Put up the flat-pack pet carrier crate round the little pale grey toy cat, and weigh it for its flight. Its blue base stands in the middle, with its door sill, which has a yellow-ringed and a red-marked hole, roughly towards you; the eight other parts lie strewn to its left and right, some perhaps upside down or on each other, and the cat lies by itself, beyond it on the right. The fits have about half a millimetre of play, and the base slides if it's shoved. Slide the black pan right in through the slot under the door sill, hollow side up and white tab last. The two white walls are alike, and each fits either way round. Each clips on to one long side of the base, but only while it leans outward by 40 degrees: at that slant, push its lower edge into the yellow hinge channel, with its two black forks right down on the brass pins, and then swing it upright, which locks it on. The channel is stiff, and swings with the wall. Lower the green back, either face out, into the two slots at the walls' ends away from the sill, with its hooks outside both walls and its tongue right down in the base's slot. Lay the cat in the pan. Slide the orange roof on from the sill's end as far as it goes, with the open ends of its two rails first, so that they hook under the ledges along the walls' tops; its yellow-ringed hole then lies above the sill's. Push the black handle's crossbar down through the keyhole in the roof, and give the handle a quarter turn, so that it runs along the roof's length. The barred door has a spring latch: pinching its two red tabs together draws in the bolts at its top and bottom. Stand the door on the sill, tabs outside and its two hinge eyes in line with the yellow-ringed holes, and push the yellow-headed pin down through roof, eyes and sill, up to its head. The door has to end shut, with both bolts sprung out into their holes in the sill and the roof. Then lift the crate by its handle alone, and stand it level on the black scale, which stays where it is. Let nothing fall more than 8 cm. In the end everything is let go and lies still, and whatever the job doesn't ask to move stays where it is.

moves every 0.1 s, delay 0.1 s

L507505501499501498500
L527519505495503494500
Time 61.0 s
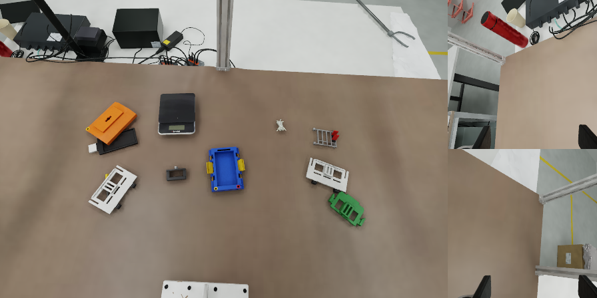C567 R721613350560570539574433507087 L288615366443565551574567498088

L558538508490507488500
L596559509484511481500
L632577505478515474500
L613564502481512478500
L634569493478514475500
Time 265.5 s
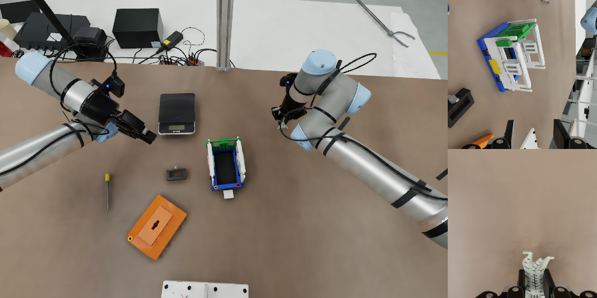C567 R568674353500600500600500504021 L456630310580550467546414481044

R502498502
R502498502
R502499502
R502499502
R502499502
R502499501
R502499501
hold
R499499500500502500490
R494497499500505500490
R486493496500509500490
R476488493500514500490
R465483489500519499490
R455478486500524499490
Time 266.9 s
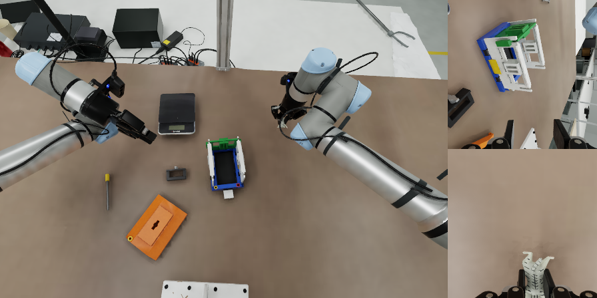C567 R567672353500600500600500497021 L456630310580550467546414481044

R448474482500529499490
R443470479500533500490
R440467475500536500490
R439465472500537500490
R440464470500538500490
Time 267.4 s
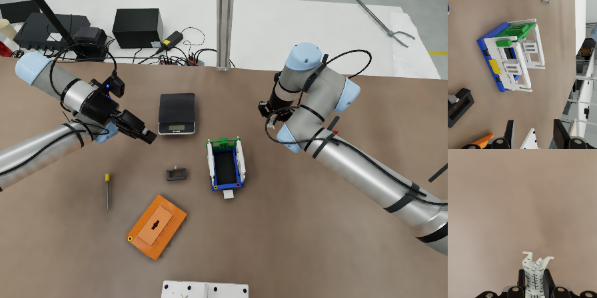C567 R552665347501600499594499467021 L456630310580550467546414481044

R442463469500538500490
R446464469500537500490
R450465469500535499490
R456467471501531499490
R462471474501527500490
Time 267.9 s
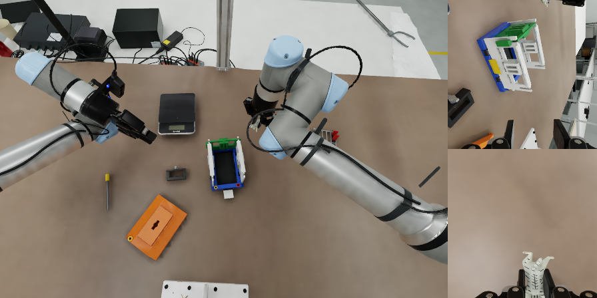C567 R536654339501600499574499433021 L456630310580550467546414481044

R470476478501522500490
R477482483500516500490
R485488489500510500490
R490493493500506500490
R493496496500503500490
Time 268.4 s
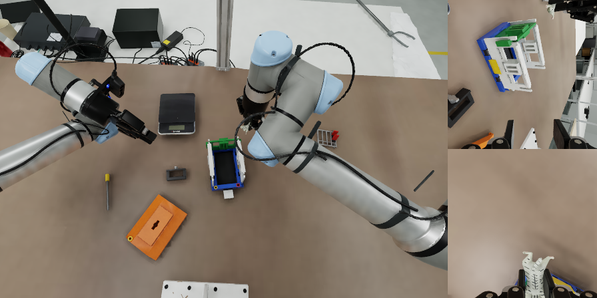C567 R529648333501600499558499419021 L456630310580550467546414481044

R495498498
R496499498
R496499499
R497499499
R497499499
R497499499
R497499499
R497499499
R497499499
R497499499
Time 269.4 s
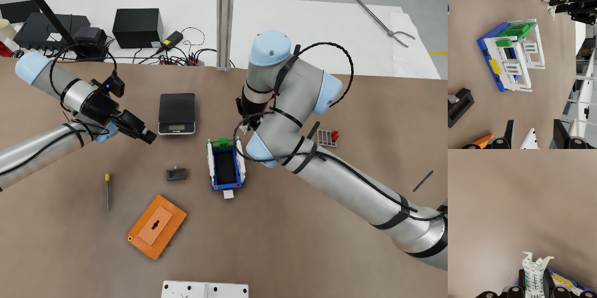C567 R528647332501600499557499418021 L456630310580550467546414481044

R498500500
hold
hold
hold
hold
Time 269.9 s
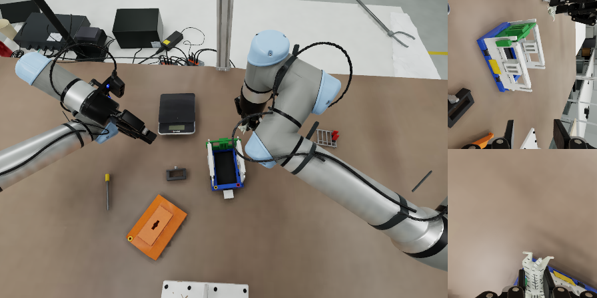C567 R527647332501600499557499418021 L456630310580550467546414481044

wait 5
R499500497500502500490
R493502488500506500490
R484504475500512500490
R474507460500518500490
R467509447501524500490
R463510438501528500490
R462509433501530500490
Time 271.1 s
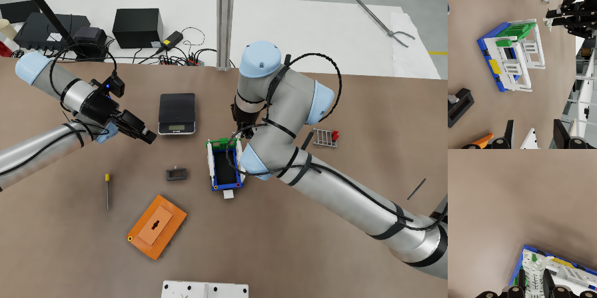C567 R521648324501600499545499411021 L456630310580550467546414481044

R464507434501530501490
R469505441501527501490
R476504454500521501490
R485502469500514501490
R491501481500508500490
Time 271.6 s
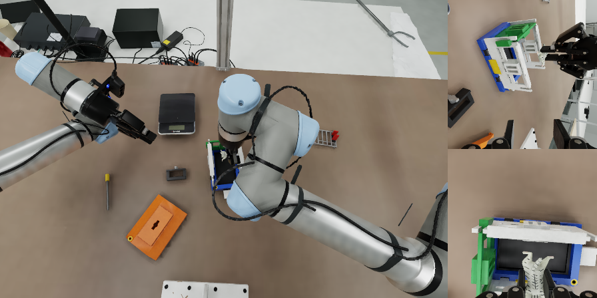C567 R511650306500600500518500402021 L456630310580550467546414481044

R496501490500504500490
R498500494
R500500497
R500500498
hold
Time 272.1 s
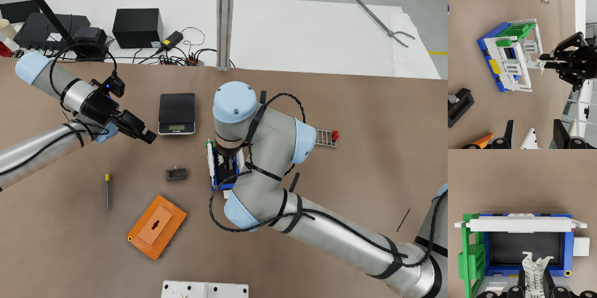C567 R509651303500600500513500401021 L456630310580550467546414481044

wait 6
R500506500
R500512500
R500518501
R500518501
R501520501
R501522501
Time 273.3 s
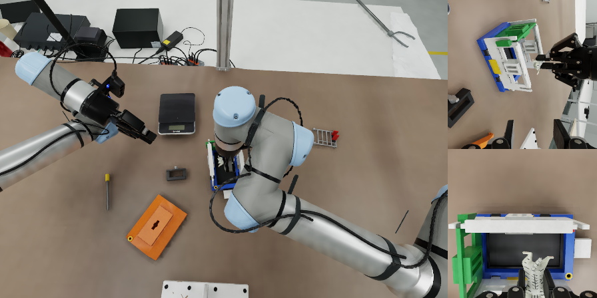C567 R509654302500600500512500401021 L456630310580550467546414481044

R501523501
R500521501
R500522501
R500522501
R500524501
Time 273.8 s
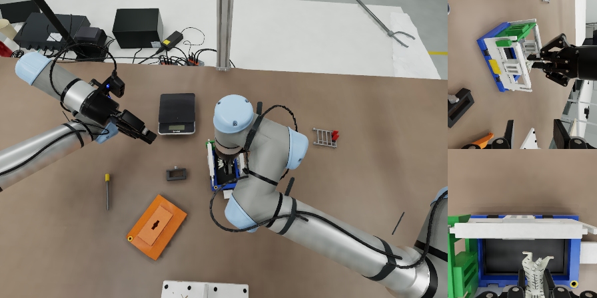C567 R510660303500600500512500401021 L456630310580550467546414481044

R501521501
R501521501
R501522501
R501523501
R500521501
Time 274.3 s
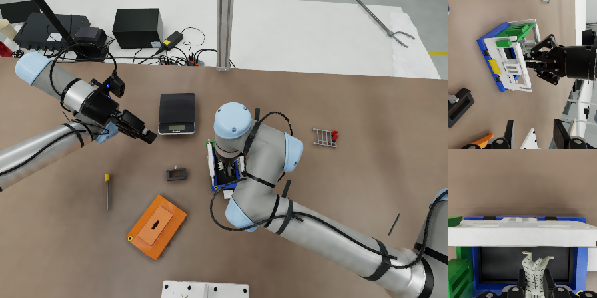C567 R510666303500600500512500401021 L456630310580550467546414481044

R500522500
R500522500
R500524501
R501521501
R501518501
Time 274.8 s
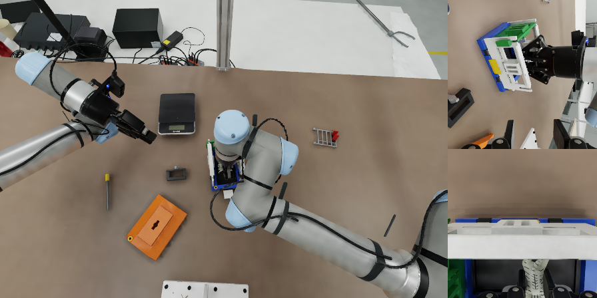C567 R510673303500600500512500401021 L456630310580550467546414481044

R500515501
R500513501
R500512501
R499508501500500500514
R499505501500500500512
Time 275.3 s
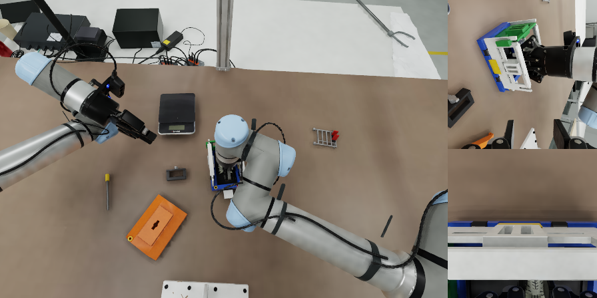C567 R510677303500600500512500401021 L456630310580550467546414481044

R499503500500500500512
R498501501500500500512
R498500501500500500512
hold
R498500501
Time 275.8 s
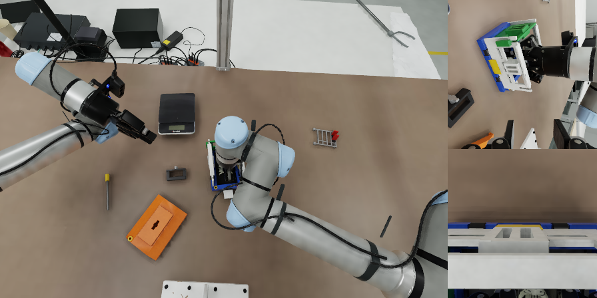C567 R510678303501600500512500401033 L456630310580550467546414481044

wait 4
R498499501
R499493501
R499487500
R500482500
R500479500
R501477501
R501476501
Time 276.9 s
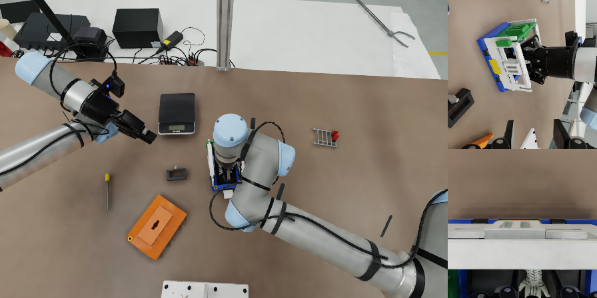C567 R509675303500600500512500401033 L456630310580550467546414481044

R502475501
R502477501
R502477501
R502476501
R502475501
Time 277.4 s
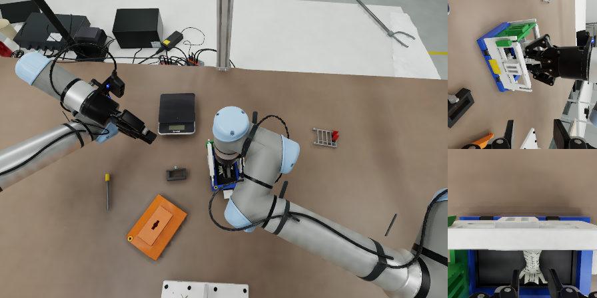C567 R509668303500600500512500401033 L456630310580550467546414481044

R502476501
R501476500
R501475500
R500475501
R500476501
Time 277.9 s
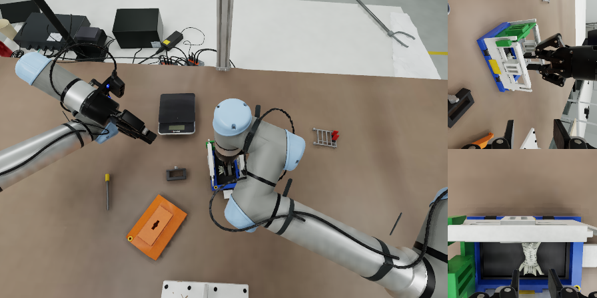C567 R510661302501600500512500401033 L456630310580550467546414481044

R500475501
R500475501
R500474501
R500475501
R500481501
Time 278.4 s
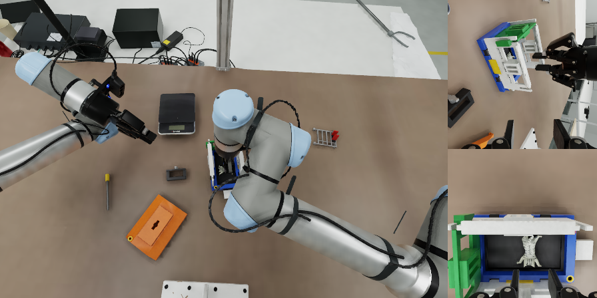C567 R509655302501600500512500401033 L456630310580550467546414481044

R501487501
R501492501
R501495501
R501497501
R500497501
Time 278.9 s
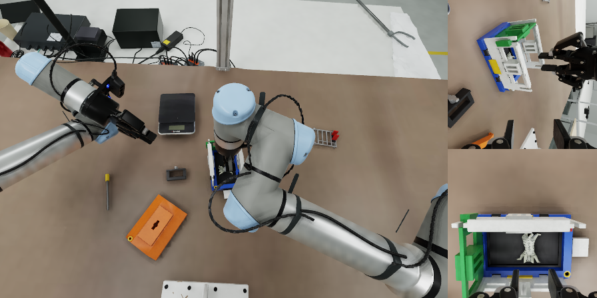C567 R510651302501600500512500401033 L456630310580550467546414481044

R500498501
hold
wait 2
R482497489499493502500
R442489463495477505500
R404480436492462508500
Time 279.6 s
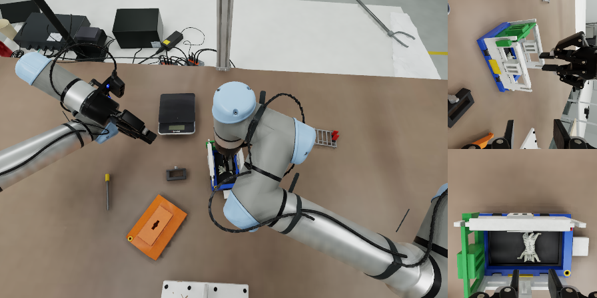C567 R508650302500600500514500401033 L456630310580550467546414481044

R412483440493465507500
R417482440493467507500
R444488458496477505500
R465493472497486503500
R481497484498492502500
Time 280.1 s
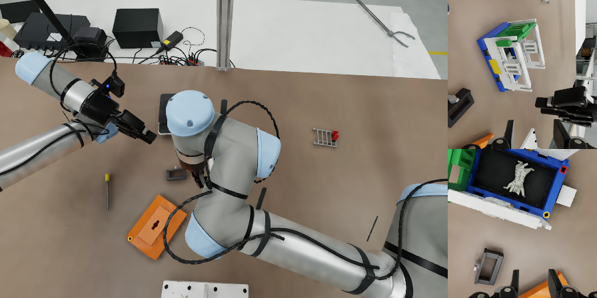C567 R485645286494600492545496411033 L456630310580550467546414481044

R491500491499496501500
R496501495
R498501497
R498501498
R499501498
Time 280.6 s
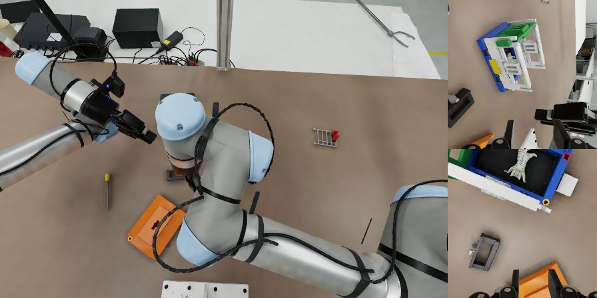C567 R481644284493599491550496413033 L456630310580550467546414481044

R499501499
R499502499
R500502499
R500502499
R500502499
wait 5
R491506492499496501500
R469519473497486504500
R442535447495473508500
R419547421494462511500
R430539431495467510500
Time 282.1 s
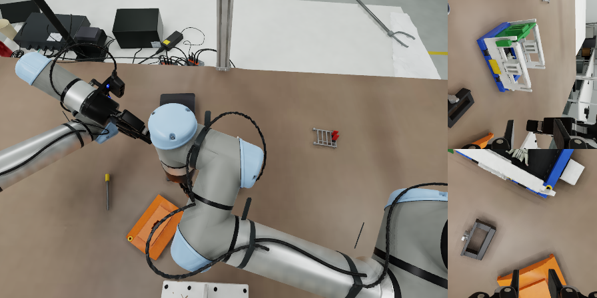C567 R475649278492599488559495419033 L456630310580550467546414481044

R429539424495466511500
R443531435496472510500
R459521452497479507500
R474513469498487505500
R485506483499493503500
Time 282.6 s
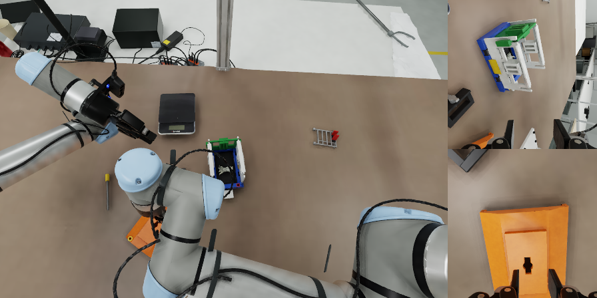C567 R456660257487597480582499442033 L456630310580550467546414481044

R492502492499496501500
R496500497
R498499499
hold
hold
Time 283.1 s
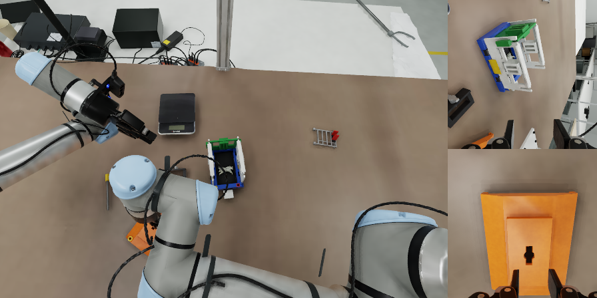C567 R453661254487597478584499446033 L456630310580550467546414481044

hold
hold
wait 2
R499506500501501501538
R498512499501500501538
R498513499501500501538
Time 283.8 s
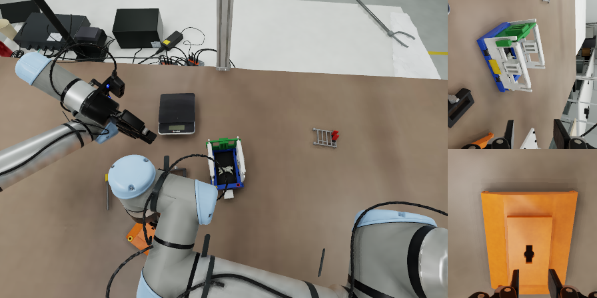C567 R453661254486597478585500447033 L456630310580550467546414481044

R498518497500500500538
R499521497500500500531
R499519497500500500515
R499520497
R498521497
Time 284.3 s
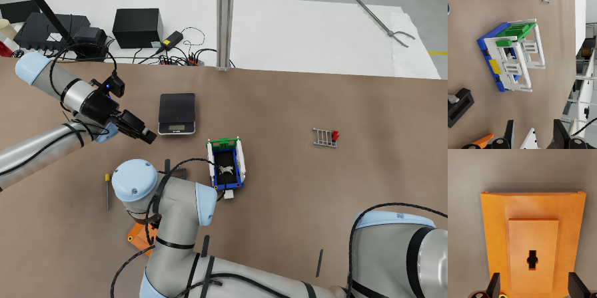C567 R452666254486597478585500447071 L456630310580550467546414481044

R498518497
R498517496
R498516496
R497516496
R497516495
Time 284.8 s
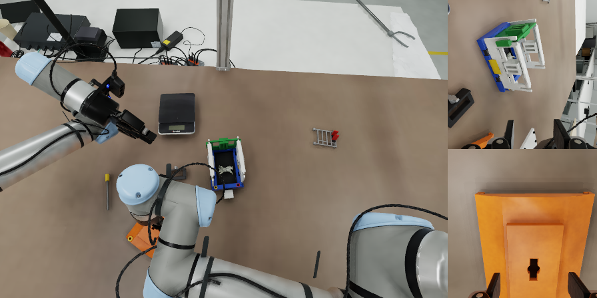C567 R452671253486597478585500447071 L456630310580550467546414481044

R498512496
R498510497
R499507497
R499506498
R499505498
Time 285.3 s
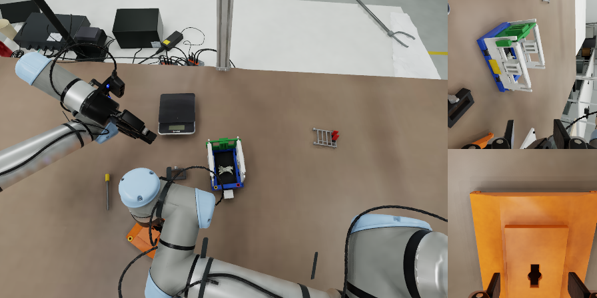C567 R451674252486597478585501447071 L456630310580550467546414481044

R499504498500500500460
R499503498500500500460
R499502498500500500460
hold
R500501499500500500460
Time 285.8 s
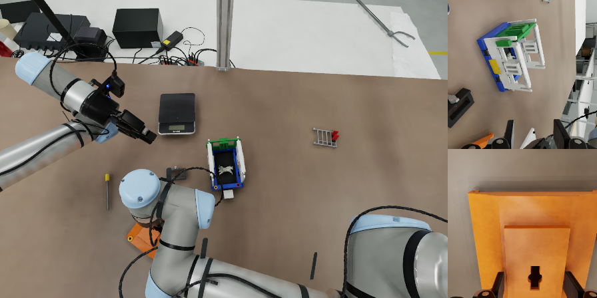C567 R451675252486597478585500447061 L456630310580550467546414481044

R500501499500500500460
R501501499500500500460
R501501500500500500460
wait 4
R501495500
R501489500
R501486500
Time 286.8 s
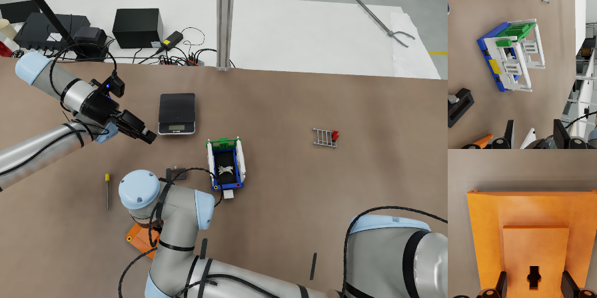C567 R451675252486597478585501447058 L456630310580550467546414481044

R500480500
R500478501
R501479501
R501484502
R501489502
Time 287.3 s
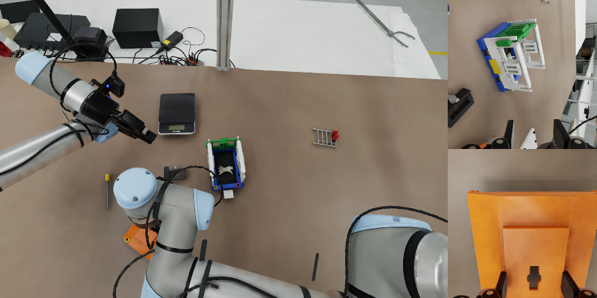C567 R451670251486597478585500447058 L456630310580550467546414481044

R501493502
R500496502
R500497501
R500498501
R500498501
R500498501
R500498501
R500498501
R500498501
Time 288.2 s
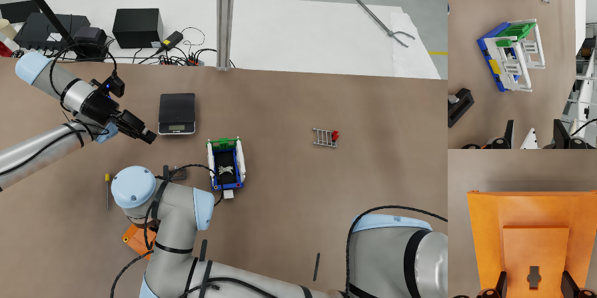C567 R451668251486597478585501447058 L456630310580550467546414481044

hold
hold
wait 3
L505501503
L518506511501499502500
L537513522502497504500
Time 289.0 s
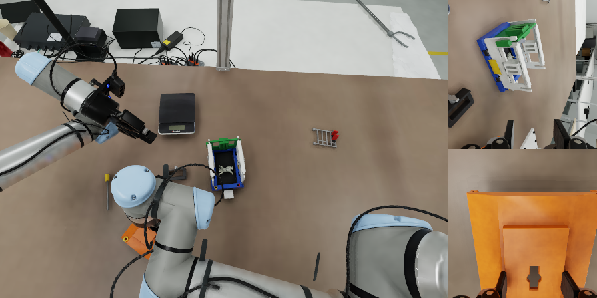C567 R451668252486597478585501447058 L456630310580550467546414481044

L558523534503496506500
L576533543504495510500
L589544549505495513500
L594552550506496516500
L593558546506498518500
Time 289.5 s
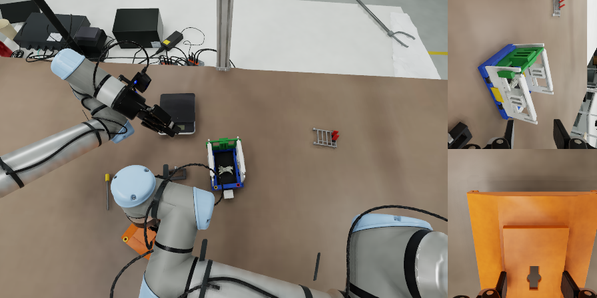C567 R451668252486597478585501447058 L474638321577557472554418480044

L585559538506500520500
L573557529506501520500
L558549519505502518500
L541538512503502514500
L526525506502502509500
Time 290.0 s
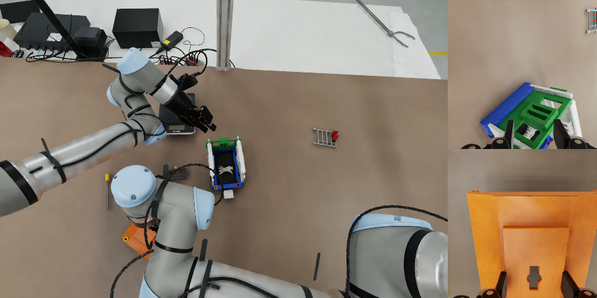C567 R451668252486597478585501447058 L498654332565573477569431476044

L515514502501502505500
L508507500
L504503500
L503502500
L502501500
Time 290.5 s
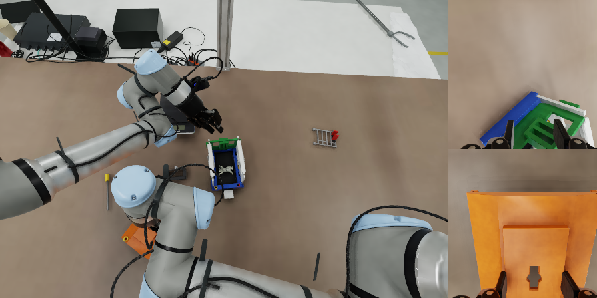C567 R451668252486597478585501447058 L503659334560577477572436474044

hold
hold
hold
hold
hold
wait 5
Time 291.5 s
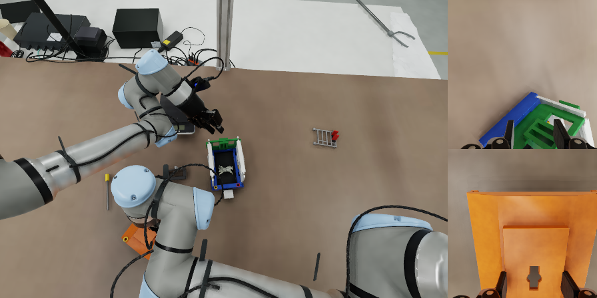C567 R451668252486597478585501447058 L503659334560577476572436474044

L501501498500499500460
L502502497500499500460
L503503496500499500460
L502505495
L502505495500500501471
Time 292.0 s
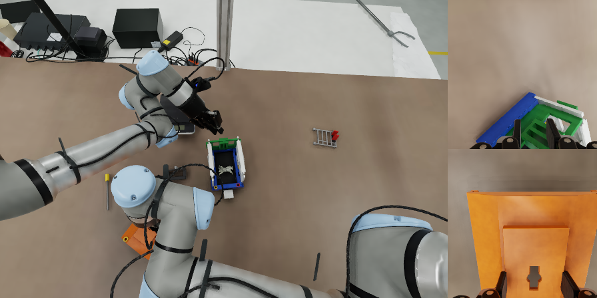C567 R451668252486597478585501447058 L504659333560577477572436474022

L502505495500500501485
L502505496
L501504497
L501504497
L500504498
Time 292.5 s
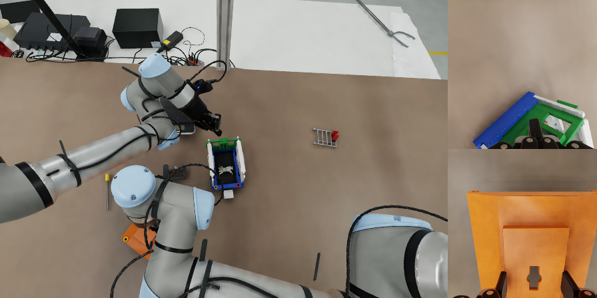C567 R451668252486597478585501447058 L505660332560577477572436474001

L500504498
L500504498
L500504497
L501503497
L501502498
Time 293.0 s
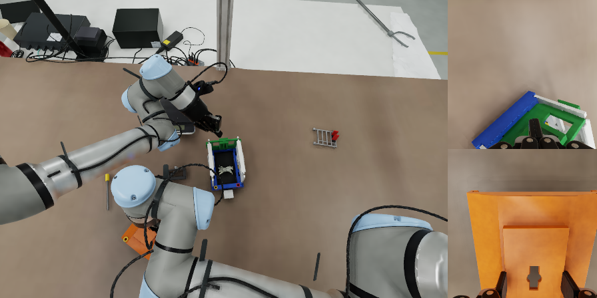C567 R451668252486597478585501447058 L506661331559577477572436474000

L500502498
L499502497
L499502497
L499502496
L499502496
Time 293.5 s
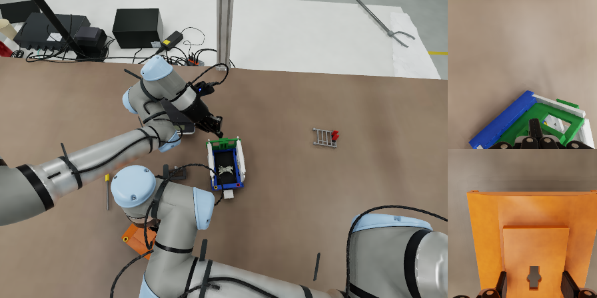C567 R451668252486597478585501447058 L506661330560577477572436474000

L498502496
L498502497
L498502498
L498501499
L498501500
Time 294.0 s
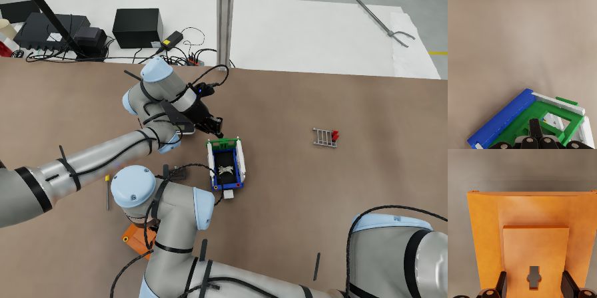C567 R451668252486597478585501447058 L507661329560577477572436474000

L498501500
L498502500
L498502500
L498502500
L498502500
L498502500
L498502500
L498502500
L498501500
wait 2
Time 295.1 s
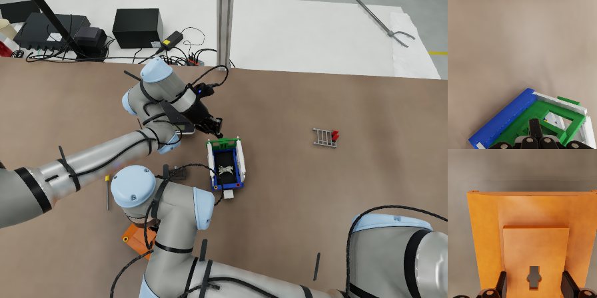C567 R451668252486597478585501447058 L506662329559577477573436474000

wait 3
R504499500500498500490
R514494500501493499490
R530488499502486499490
R548480498502478498490
R565472496503471497490
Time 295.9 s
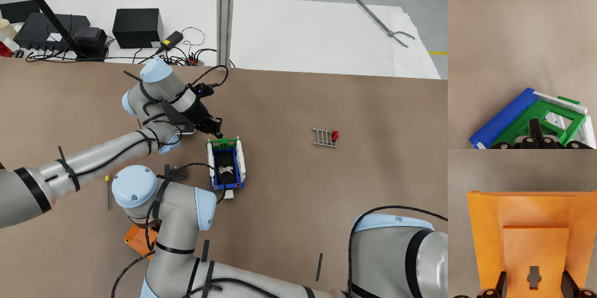C567 R454666251487597478587501451058 L506662329559577477573436474000

R578466494502466497490
R585462491502464496490
R585462490501465497490
R578465490500469497490
R562472492500476498490
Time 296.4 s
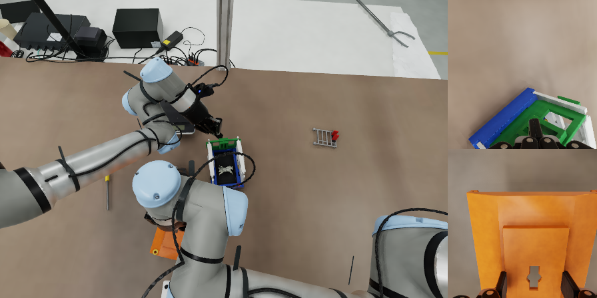C567 R476657249497598478599499483058 L506662329559577477573436474000

R542481494499484498490
R525489497500490499490
R514494498500495499490
R507498499
R504499500
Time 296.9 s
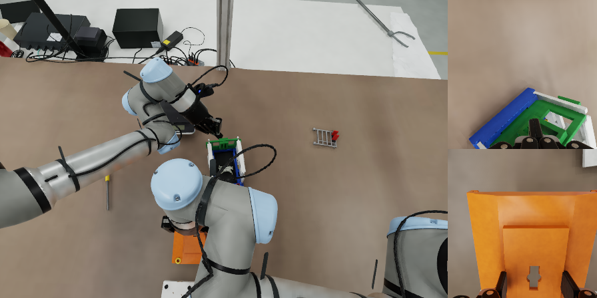C567 R488651247503597478600497500058 L506662329559577477573436474000

R502500501
hold
hold
R518499513499498500490
R554495537497493501490
R590488559494489502490
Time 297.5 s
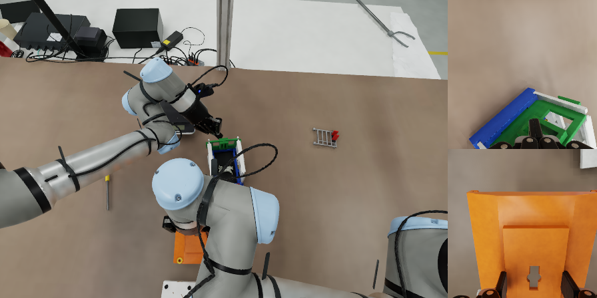C567 R489651248503597478600497501058 L506662329559577477573436474000

R598485562494488502490
R579487549495491502490
R553490531497494502490
R530494516498497501490
R515497508
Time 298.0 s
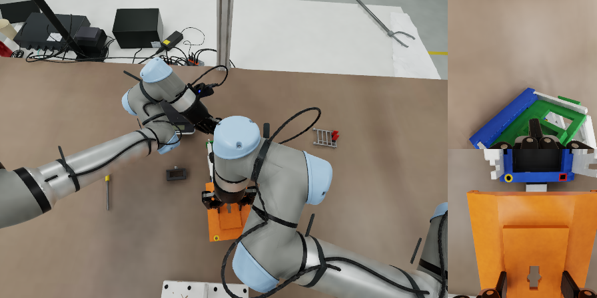C567 R512647263504596473599499511058 L506662329559577477573436474000

R507499503
R503499501
R502500501
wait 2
R500500502
R499500504
R498500506499500500490
R497500507
